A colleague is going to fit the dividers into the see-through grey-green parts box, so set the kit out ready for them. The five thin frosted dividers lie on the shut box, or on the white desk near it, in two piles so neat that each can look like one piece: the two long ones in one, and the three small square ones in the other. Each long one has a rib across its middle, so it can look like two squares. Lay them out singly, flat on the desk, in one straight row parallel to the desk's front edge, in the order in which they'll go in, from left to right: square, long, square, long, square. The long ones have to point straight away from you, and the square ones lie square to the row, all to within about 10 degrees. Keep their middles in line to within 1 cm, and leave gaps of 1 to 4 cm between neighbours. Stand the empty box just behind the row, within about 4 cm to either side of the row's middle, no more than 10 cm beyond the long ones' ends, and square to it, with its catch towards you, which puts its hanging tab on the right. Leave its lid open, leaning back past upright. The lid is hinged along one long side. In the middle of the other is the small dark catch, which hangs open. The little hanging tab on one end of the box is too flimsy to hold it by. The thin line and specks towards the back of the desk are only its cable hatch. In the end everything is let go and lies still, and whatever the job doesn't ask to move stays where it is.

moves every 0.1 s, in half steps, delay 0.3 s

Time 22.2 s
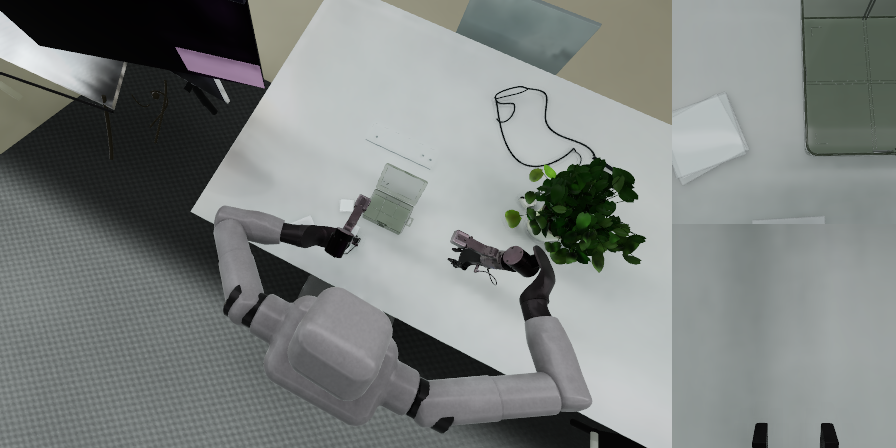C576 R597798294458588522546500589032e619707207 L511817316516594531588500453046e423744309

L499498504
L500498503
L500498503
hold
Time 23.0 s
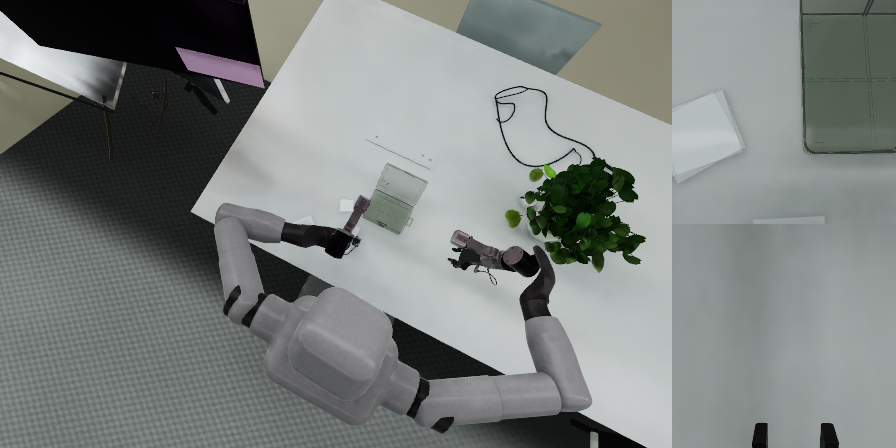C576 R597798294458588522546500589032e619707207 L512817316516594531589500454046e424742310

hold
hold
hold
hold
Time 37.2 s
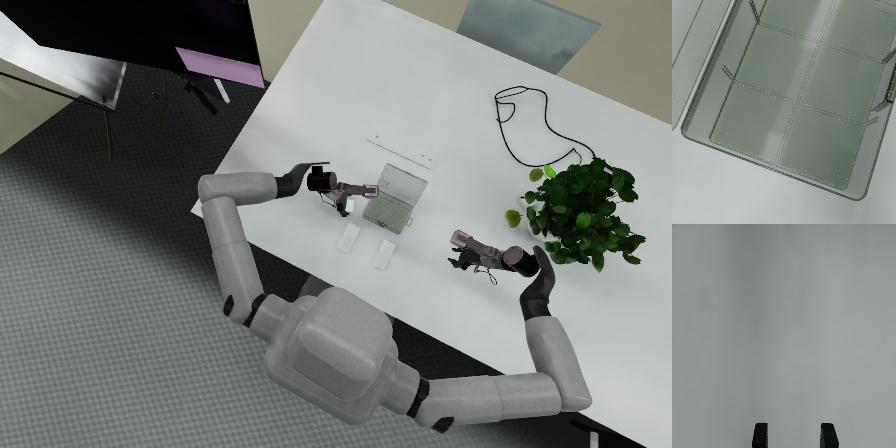C576 R597798294458588522546500589032e619707207 L511815345535594499487504401067e425711320

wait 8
L500502500
L500504500
L500506500
L500506500
L500506500
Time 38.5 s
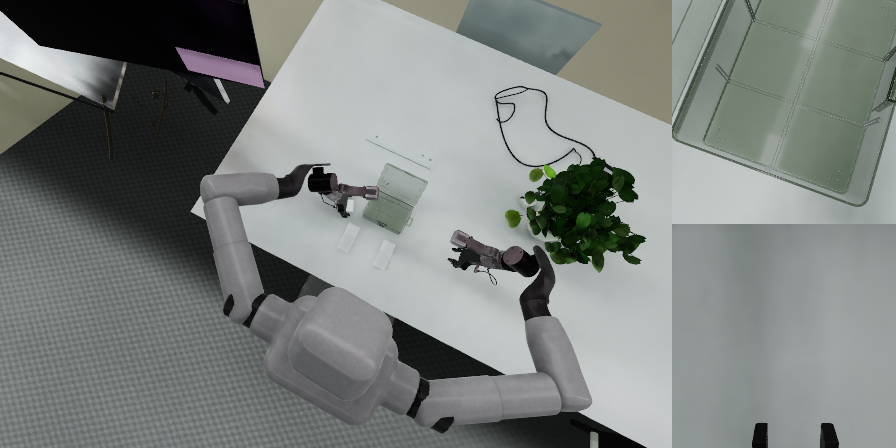C576 R597798294458588522546500589032e619707207 L511816345534594499487504401067e426712320

L500504500
L500504500
L500506500
L500500500
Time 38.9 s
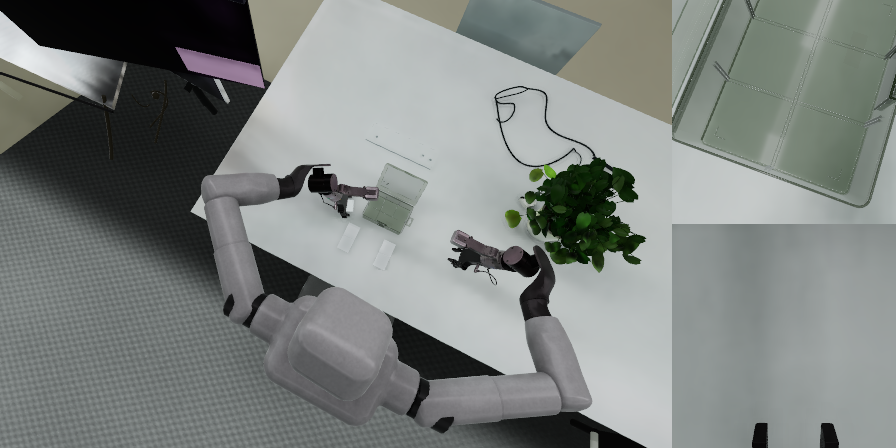C576 R597798294458588522546500589032e619707207 L511817345535594499487504401067e426713320

L500500500
hold
hold
hold
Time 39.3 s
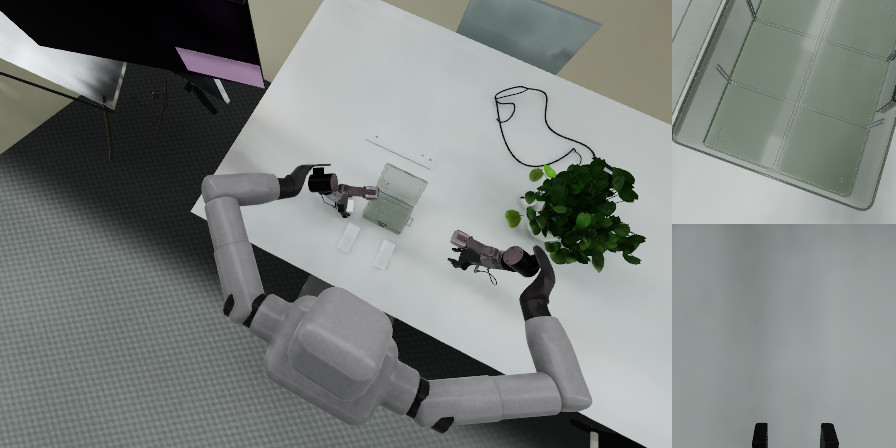C576 R597798294458588522546500589032e619707207 L512817345535594499487504401068e427713320

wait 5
L498502499494500501500
L498502499486500502500
L499500502484500500500
L500500503484500500500
L499502502490500503500
hold
L497504498
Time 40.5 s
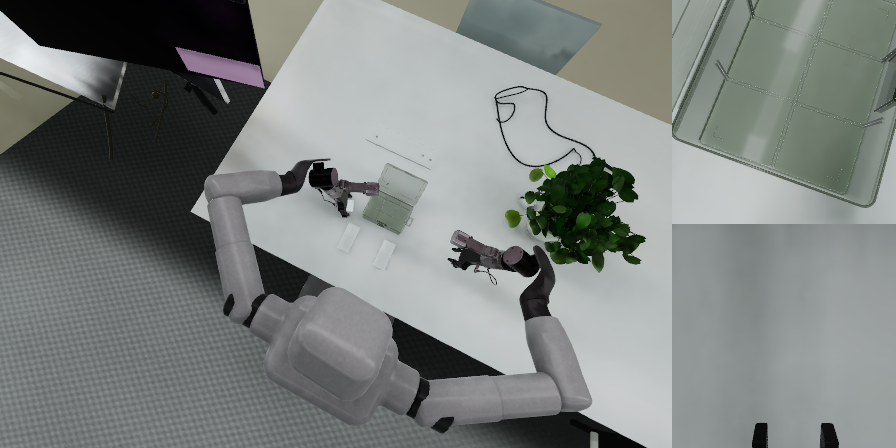C576 R597798294458588522546500589032e619707207 L512817345534593490487494401068e429713321

L495504496
L495504496
L495504496
L495504496
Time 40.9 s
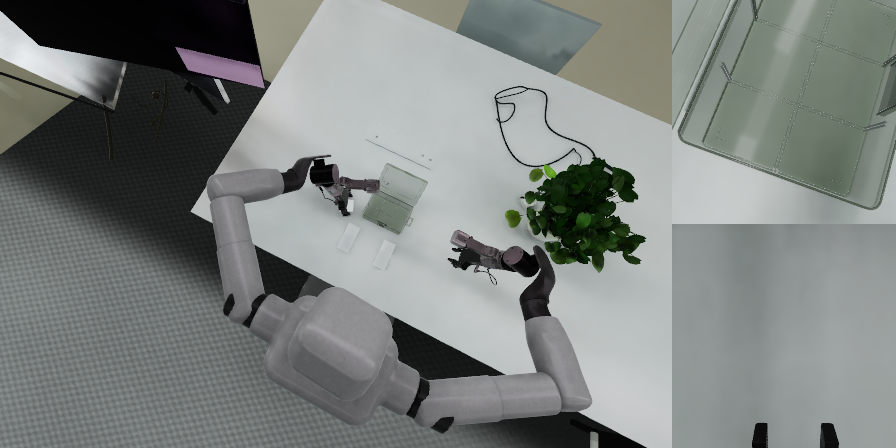C576 R597798294458588522546500589032e619707207 L512817345534594489487493401068e430713321

L495504496
L495502496497500500473
L495502496497500500473
L497502495497500500481
L497500495497500500495
L497498495
L498500496
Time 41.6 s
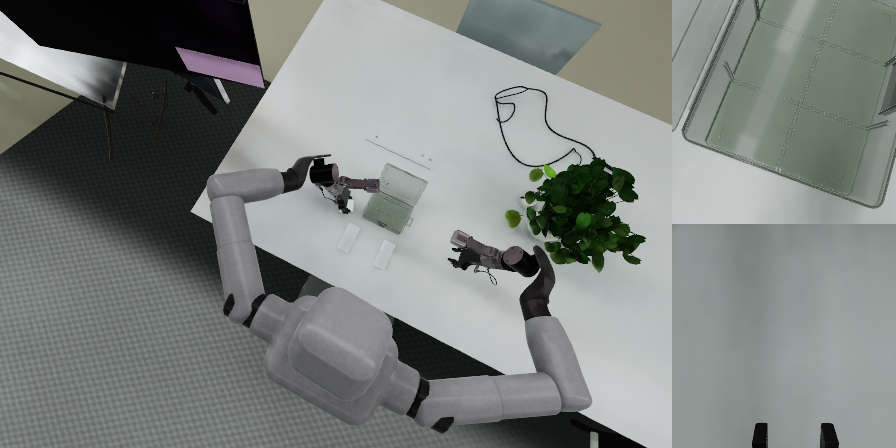C576 R597798294458588522546500589032e619707207 L512817346534594489487493401045e430713321

L500500497499500502506
hold
L498492499
L498484499
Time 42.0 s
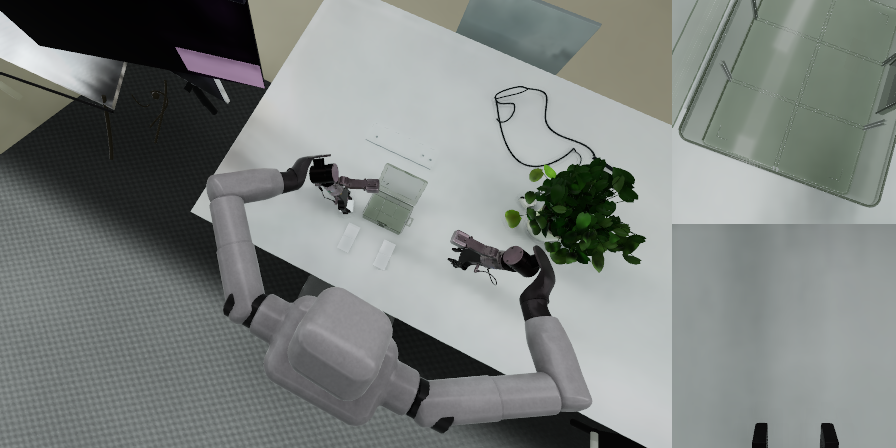C576 R597798294458588522546500589032e619707207 L512817345533594488487492401045e430712321

L493472489501504498500
L489460481502510497500
L474464459505520497500
L462472442507526495500
